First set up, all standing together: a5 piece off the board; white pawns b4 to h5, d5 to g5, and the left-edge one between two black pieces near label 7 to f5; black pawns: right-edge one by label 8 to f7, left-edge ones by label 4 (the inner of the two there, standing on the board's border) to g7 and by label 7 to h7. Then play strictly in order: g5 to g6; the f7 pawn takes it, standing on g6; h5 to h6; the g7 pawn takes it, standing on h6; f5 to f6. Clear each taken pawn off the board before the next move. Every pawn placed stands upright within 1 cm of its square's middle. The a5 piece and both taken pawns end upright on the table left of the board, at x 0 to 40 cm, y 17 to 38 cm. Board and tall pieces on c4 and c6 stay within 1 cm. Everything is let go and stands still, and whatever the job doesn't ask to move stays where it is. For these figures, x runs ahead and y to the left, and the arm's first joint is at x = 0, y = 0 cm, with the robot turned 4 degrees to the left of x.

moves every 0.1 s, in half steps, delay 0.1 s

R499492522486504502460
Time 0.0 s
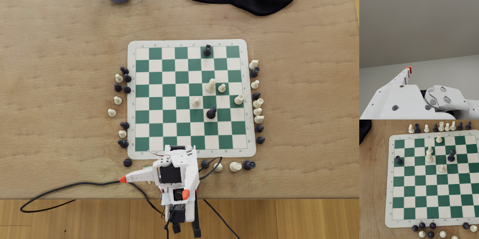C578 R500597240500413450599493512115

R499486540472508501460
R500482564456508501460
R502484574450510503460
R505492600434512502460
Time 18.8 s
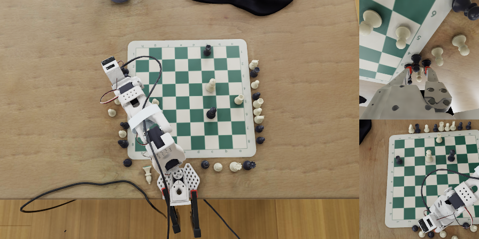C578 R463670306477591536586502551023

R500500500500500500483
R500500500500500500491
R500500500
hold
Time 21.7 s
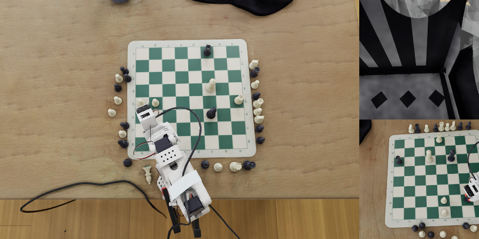C578 R484670278480591537590502543013

R504476502502504502510
R506456506506504502500
R528458507508522502500
R552472501504540500500
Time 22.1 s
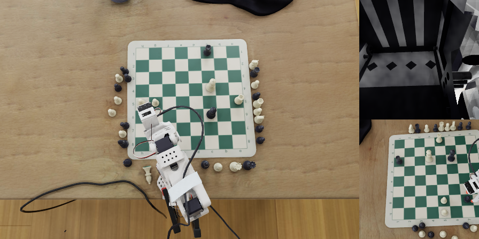C578 R488666277484592537593502536023

R570480500500558498500
R580484498496570498500
R584490496492574498500
R586494496488576500500
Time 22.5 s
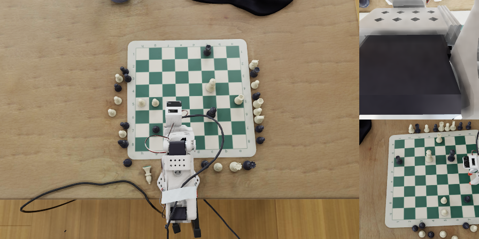C578 R504663277504593537599500489023

R594496493494576498500
R600496491500576496500
R610496489510570488500
R618498489515562480500
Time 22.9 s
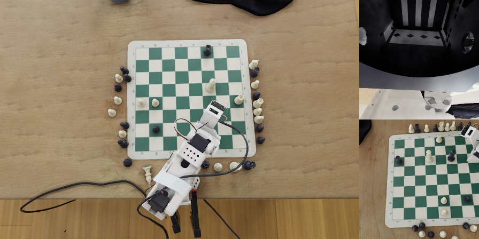C578 R524663276525593528580497440023

R604500489510548484500
R588500488504534490500
R562502492502520494500
R542506495500512496500
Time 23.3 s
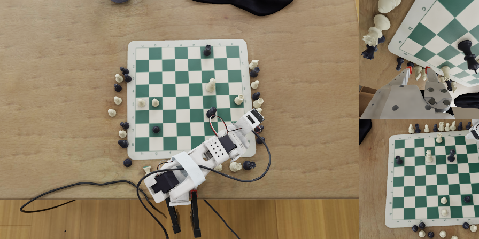C578 R543664274540589524560494420023

R522502499
R508496498
R506494500
R506494502
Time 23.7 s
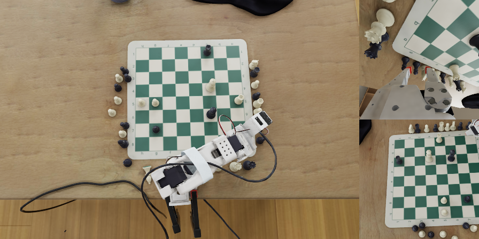C578 R545665274540589523558494419023

R504494502
R504494500
R504496500
hold
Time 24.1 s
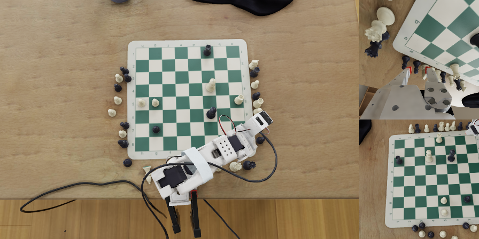C578 R546664274541588523558494419023

hold
hold
R520502497496508508500
R540504493494512514500
R550516491491514520500
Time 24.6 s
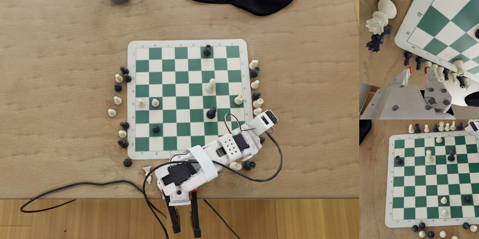C578 R550664274540590520555494416023

R556524493489514524500
R532532495494510516500
R504538496498504506500
R496528498
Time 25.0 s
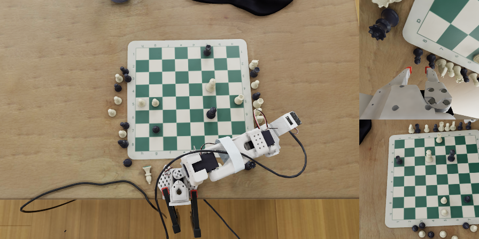C578 R558668273533593514550495413023

R494520496
R496512498
R494508498
R494506498
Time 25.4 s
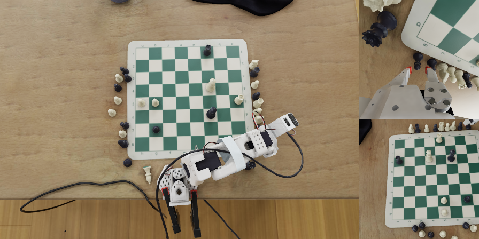C578 R558670273532594514550495413023

R496504498
R496504500
R496504500
R496504498
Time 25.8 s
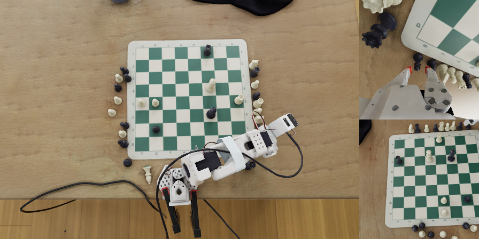C578 R558671273532594513550496413023

hold
hold
hold
R500500500500500500483
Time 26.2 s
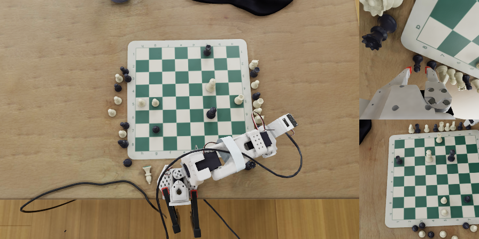C578 R558671273531594513550496413023

R500500500500500500483
R500500500500500500491
hold
hold
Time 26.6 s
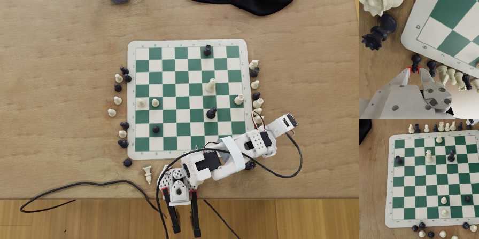C578 R558671273531594513550496413011

hold
R490480504500496500500
R480458507500492500500
R444456512500482498500
R410466514502472498500
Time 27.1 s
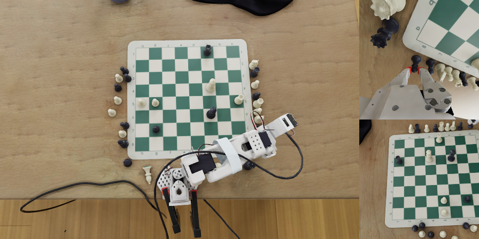C578 R552666273531594514553496415011

R386480515500458498500
R378486517502448496500
R380492517502434496500
R384496515504424496500
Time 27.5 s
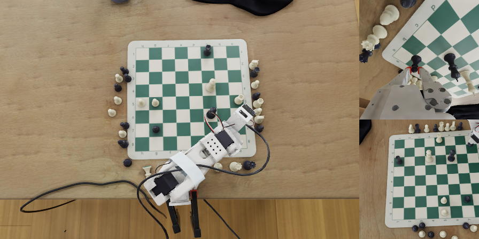C578 R527663275523594523579495439010

R394498513504418498500
R404500513504416498500
R412504514504418500500
R416506514506418500500
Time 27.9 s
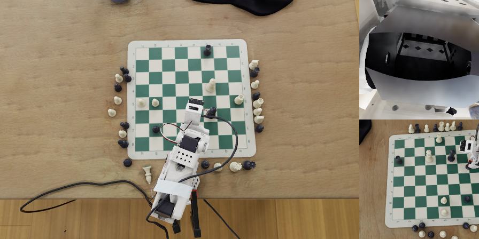C578 R506664278506594534600495494010

R430514506502432500500
R442522500498446500500
R466524499496470500500
R488526496496488500500
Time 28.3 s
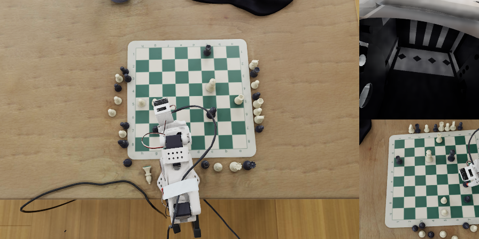C578 R495667279494594535595495530010

R496520496
R496512498
R496504500
hold
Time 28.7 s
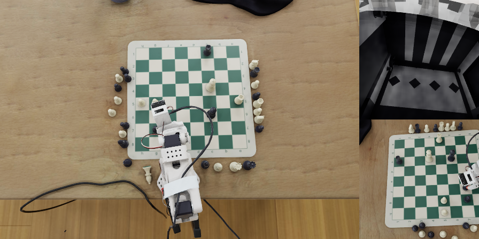C578 R494670278493594534595495532010

hold
hold
R502496504500502500519
R506492506502506500519
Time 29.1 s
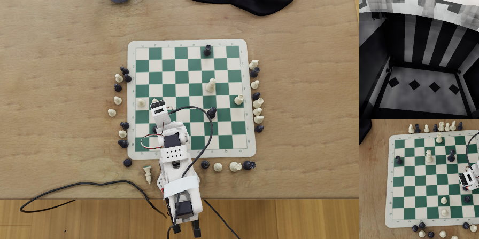C578 R494671278493594532594495533015

R504474504504506502514
R502456504506506502500
R516442512510520502500
R532438515510536502500
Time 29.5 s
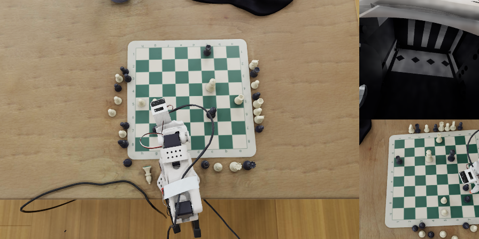C578 R495664279494594535596496527029

R553448525516552502500
R569460536520564503500
R587474540522572501500
R599484543526572499500
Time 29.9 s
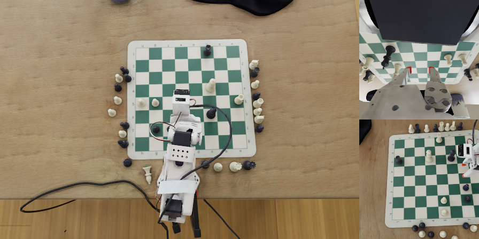C578 R509655286510588546599497483029

R607496543526566497500
R611504543526558495500
R595518535518544496500
R577530526512532498500
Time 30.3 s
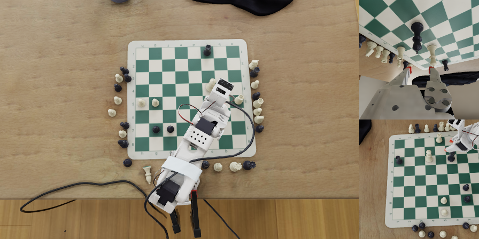C578 R530657296533578553584501445029

R544536513506518500500
R518540500500508502500
R508522498
R502510494
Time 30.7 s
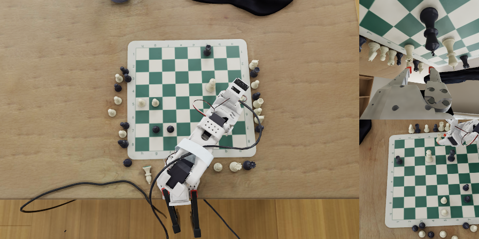C578 R536662298538576553579503439029

hold
hold
hold
hold
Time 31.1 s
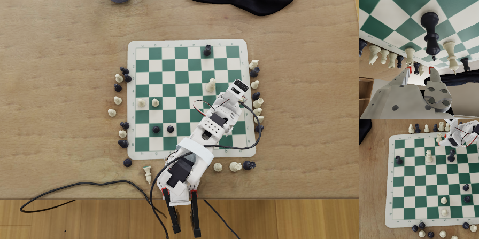C578 R536663298538576553579503439029

hold
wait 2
R518498508490504508500
R536496515480508517500
R540508517473510521500
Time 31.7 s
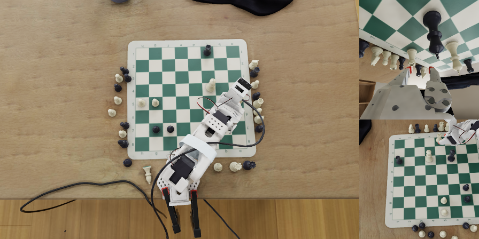C578 R539663299535582545577503436029

R536524515471508525500
R520530509482504516500
R506530502496502504500
R500522500
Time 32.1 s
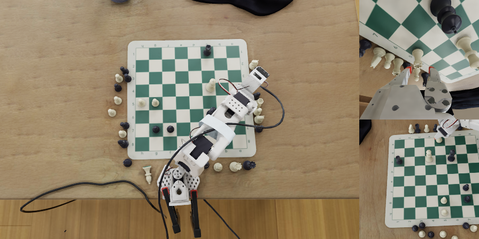C578 R544667301528590533574502433029

R498514498
R500508498
hold
hold
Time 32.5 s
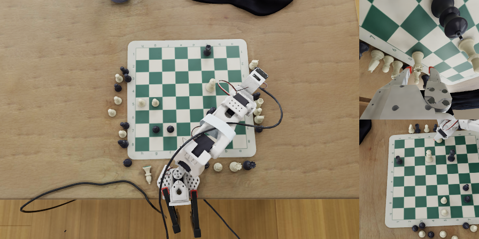C578 R544669301527590533574502433029

hold
hold
hold
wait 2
R500500502500500500480
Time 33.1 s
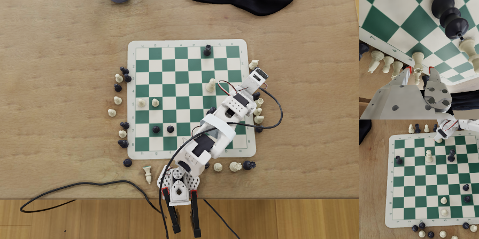C578 R544669301527591533574502432029

R500500502500500500480
R500498500500500500488
R500498500500500500495
R500498500500500500495
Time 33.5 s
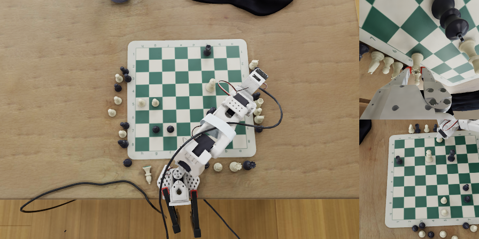C578 R544670301527591532574502432015

R500498500500500500495
R492472506502496498505
R484446510504492496500
R444444507502478496500
R406454503500464500500
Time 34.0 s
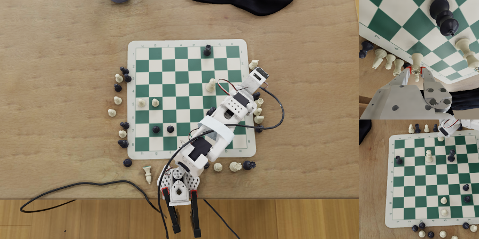C578 R540662301526590535577502436015

R380470497498450500500
R370478495502442498500
R366486490502434498500
R366490486502430500500
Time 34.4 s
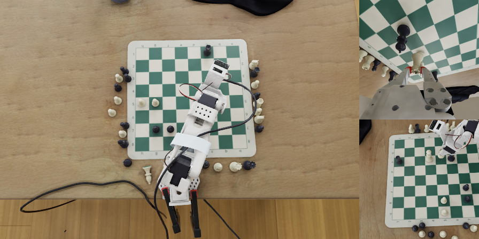C578 R514658299511591541595502470015

R369496478500426500500
R369498472500420500500
R369498466502420500500
R367496464504418500500
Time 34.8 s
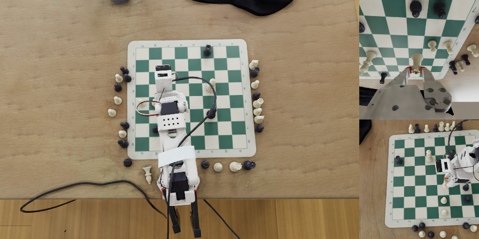C578 R486657294488590541597502525015

R369498456502420500500
R373500449500424500500
R383506449500434500500
R393514449502442500500
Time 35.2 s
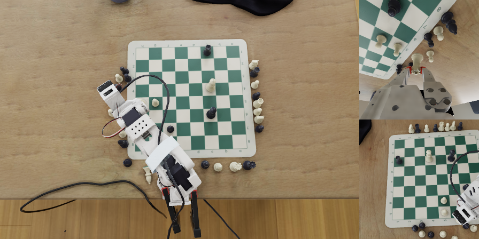C578 R461658284469591529572502570015

R435540464500464498500
R473562477498484496500
R496554488496494496500
R500538490498496496500
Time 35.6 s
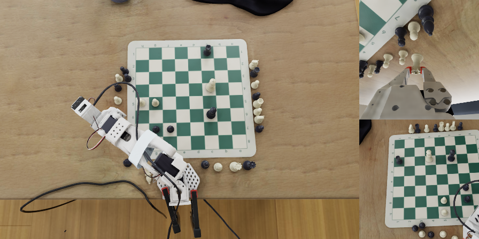C578 R452666281464590524560502580015

R498522494
R500516494
R498508496
R500504494
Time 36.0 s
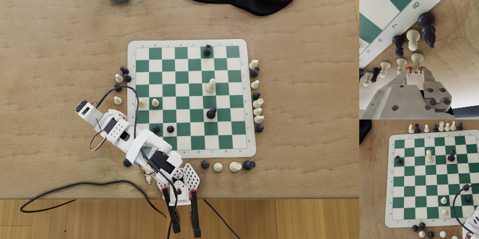C578 R452670280465591524560502580015

R500502494
R498502496
R498500496
R498500496
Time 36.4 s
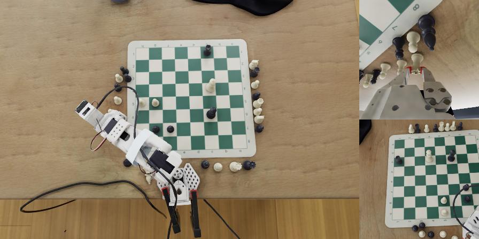C578 R452670280465591523560502580015

hold
hold
hold
hold
R502498504500502500514
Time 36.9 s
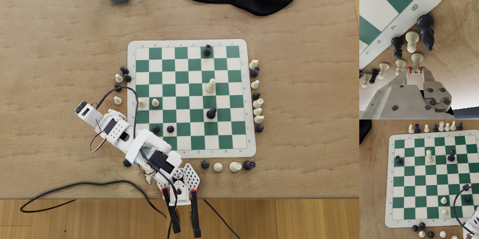C578 R452670280465591523559502581015

R506496508500504500509
R504476508502506502505
R498456508502506506500
R506458508504520516500
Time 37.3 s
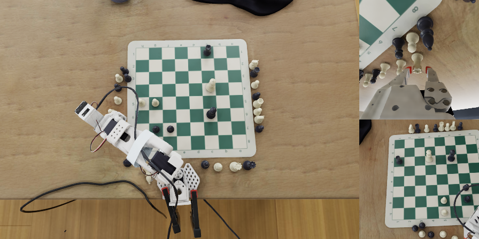C578 R452667279465591523559502580024

R518468506501532524500
R536484505499542526500
R542492509499548532500
R536502507499538526500
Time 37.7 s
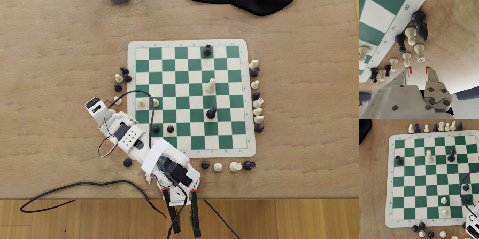C578 R458663280456583534578517561024

R528508507500528518500
R516504504500516510500
R506500504500506502500
R502498504
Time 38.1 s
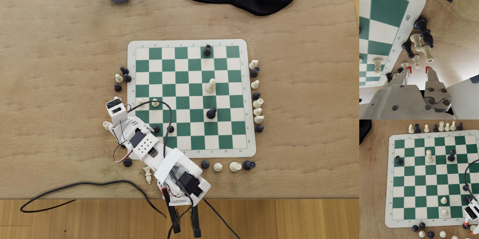C578 R461664280454580539583523552024

R504500504
R502498504
R502498504
hold
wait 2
